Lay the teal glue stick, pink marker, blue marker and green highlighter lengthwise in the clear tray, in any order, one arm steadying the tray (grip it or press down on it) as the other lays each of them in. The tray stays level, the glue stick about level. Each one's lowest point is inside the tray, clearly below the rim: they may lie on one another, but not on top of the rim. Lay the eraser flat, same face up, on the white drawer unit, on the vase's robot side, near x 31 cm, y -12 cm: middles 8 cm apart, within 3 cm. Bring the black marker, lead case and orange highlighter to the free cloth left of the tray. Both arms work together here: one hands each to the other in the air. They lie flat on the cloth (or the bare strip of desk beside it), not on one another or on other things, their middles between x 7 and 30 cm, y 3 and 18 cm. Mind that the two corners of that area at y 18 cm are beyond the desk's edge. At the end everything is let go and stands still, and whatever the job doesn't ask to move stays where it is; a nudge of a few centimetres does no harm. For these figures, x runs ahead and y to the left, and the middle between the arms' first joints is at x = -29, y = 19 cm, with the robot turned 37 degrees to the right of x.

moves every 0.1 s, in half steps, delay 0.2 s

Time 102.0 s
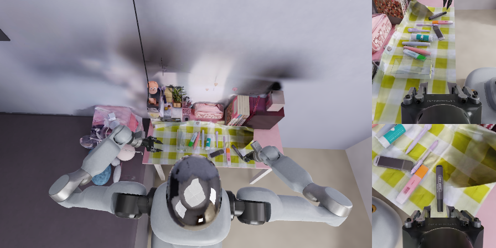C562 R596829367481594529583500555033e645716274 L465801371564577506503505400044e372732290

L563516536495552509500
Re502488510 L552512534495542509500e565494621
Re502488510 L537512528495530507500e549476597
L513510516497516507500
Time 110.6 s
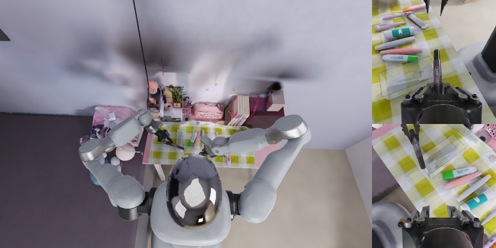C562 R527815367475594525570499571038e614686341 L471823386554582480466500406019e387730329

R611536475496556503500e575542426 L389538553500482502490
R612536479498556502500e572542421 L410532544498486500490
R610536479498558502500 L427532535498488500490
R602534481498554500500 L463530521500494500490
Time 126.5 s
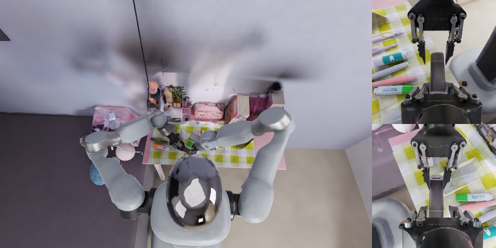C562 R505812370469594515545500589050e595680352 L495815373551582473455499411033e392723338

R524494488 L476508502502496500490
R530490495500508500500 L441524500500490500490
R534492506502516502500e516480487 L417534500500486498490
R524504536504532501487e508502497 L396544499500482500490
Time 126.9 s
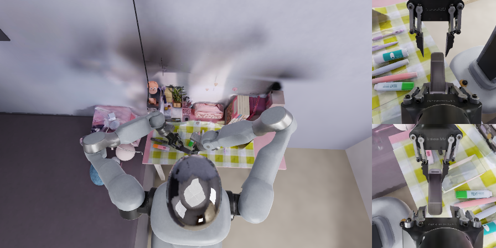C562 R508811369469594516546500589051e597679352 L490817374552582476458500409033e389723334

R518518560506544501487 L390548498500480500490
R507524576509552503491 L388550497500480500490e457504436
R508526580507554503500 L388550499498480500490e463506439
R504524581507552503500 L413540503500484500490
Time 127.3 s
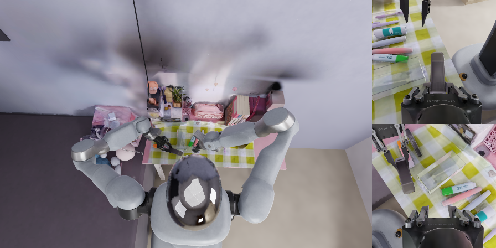C562 R513813380475592529570497571040e598683352 L468827373555582483470500405033e380722324

R506524584509554503500e488568512 L432534506500488500490
R504526583509554505500e486576513 L464530504
R504528581509554505500 L482530503
R506526584509554503500 L496528501
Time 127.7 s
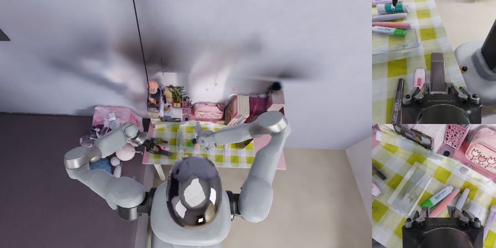C562 R514817395485590541590495543040e595693354 L456833373556582487477499403033e376723317

R504524584509554503500 L500528500
R505526586509556503500e457578507 L498520500
R504526584509556503500e454584504 L498510500
R504528581509556505500 L498504502
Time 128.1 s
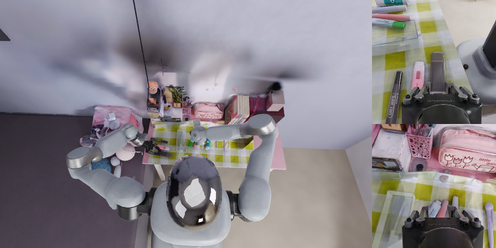C562 R517822414504587550600495500040e587707357 L454839374556582487478499402033e377725318

R504526583509554505500
R504520570509546503500
R506514560506538501500e446554495
R502508534504522501500e470542491
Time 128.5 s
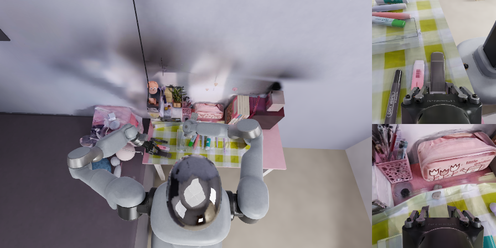C562 R518828429521584550593499463040e576720357 L454840374556582487478499402033e378726318

R500508514500510502500
R499502504
R494498503
R494500499
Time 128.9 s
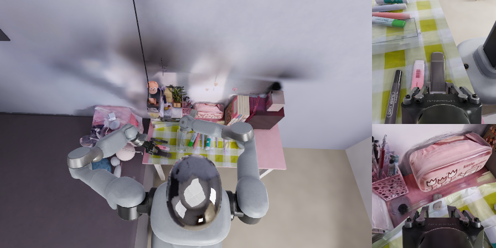C562 R519829434525583549589500454040e571726356 L454840374556582487478499402033e378726318

R496500499
R496500499
R496498499
hold
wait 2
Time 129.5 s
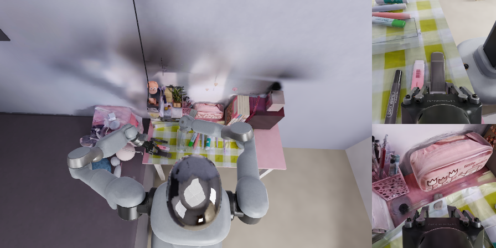C562 R519829433525584549589500454040e570726356 L454840374556582487478499402033e378726318

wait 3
R503512506500504500500 L500500500500500500514
R506522511500506500500 L500498500500500500512
R510530512500506500500 L500498500500500500510
R513532514500506500500
R510532510e491536485 L500490500
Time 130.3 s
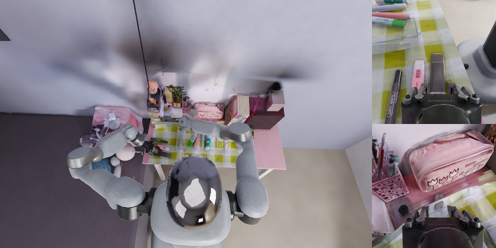C562 R519832435526583548588500452040e568729356 L454840374556582487478500402042e377726318

R510532509e493538485 L500482500
R506526501 L507462503502498498500
R505516503 L513446506501496496500
R501508504500500502461 L542444511499490484479
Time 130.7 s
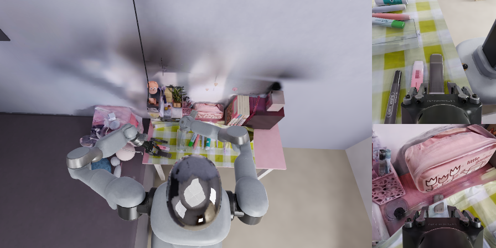C562 R521837437528583548587500450040e566733354 L454837373557581487479499402043e377725317

R500504502500500502461 L570450517497484472479
R502502502500500500472 L588462515496478466485
R502502500500500500478e503514493 L598466518498474462500
R497500494500500500478e505516491 L579474511497482468500e508536485
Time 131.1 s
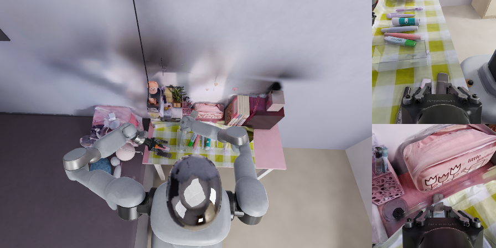C562 R521838437527583548587500450023e566734354 L466827377571570494491501400023e376725315

R495502485498502500478 L552482505498488478500e508532486
R486496476 L524488510500492490500
R480494469 L507496503
R481478475 L502496502
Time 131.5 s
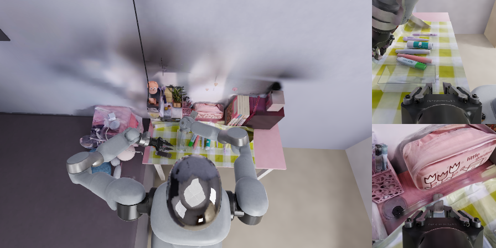C562 R520838435528583548586500450023e567735353 L478823378582558501501500400023e377730313

R489462484 L502498502
R496438499e527486504 L502498502
R496424503e531482505
R496444503
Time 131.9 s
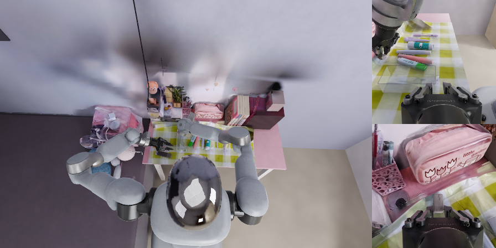C562 R518833430528584547587499450023e569734353 L478823379582558501501500400023e377730313

R497466505
R500488502
R501492504
R500496502
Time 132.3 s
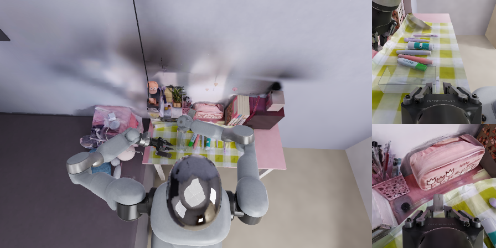C562 R517824431527584548587500450023e572731354 L479823379582558501501500400023e377730313

R500496502
R503496504
R503498504
hold
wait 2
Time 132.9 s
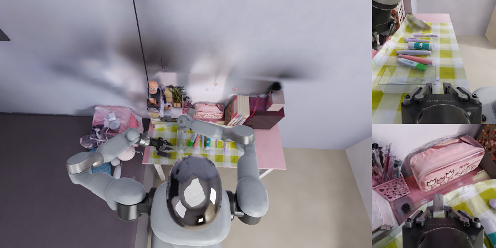C562 R517823431527583548587500450023e572731354 L479823379582557501501500400023e377730313

hold
R488490502500494500490
R478482504500486500490
R447456511500470502490
R426440517500458502490
R410434519502450502490
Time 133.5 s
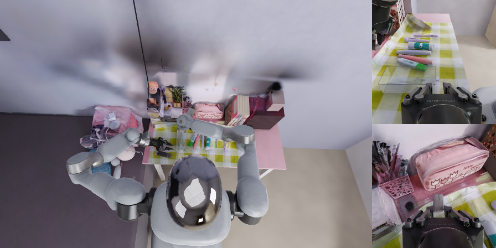C562 R512820431522584550592500460023e573729355 L479823379582557501501500400023e377730313

R403440516502446500490
R403460516502446500490
R406476518500448500490
R433498524500460498490e478506502
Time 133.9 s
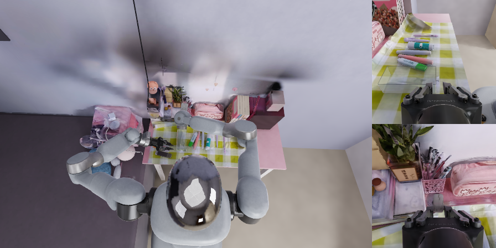C562 R492809435501584555600501497023e572723357 L479823379582557501501500400023e377730313

R453506532502472500490e475514498
R475524522498486502490
R493526519
R502528510
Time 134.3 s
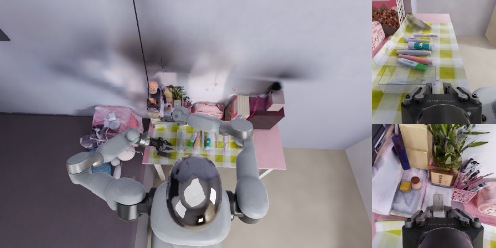C562 R481809440488584554598501520023e568722358 L479823379582557501501500400023e377730313

R500524502
R500514500
R500506500
hold
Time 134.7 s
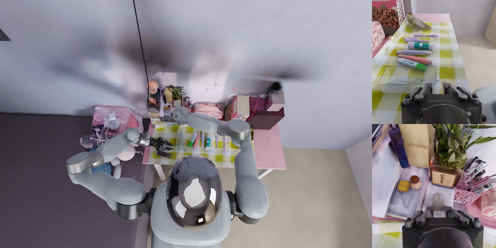C562 R482814441489584553598501520023e566723358 L479823379582557501501500400023e377730313

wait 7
R500498500500500500514
R500498500500500500508
R500498500500500500507 L510504500
L520508501
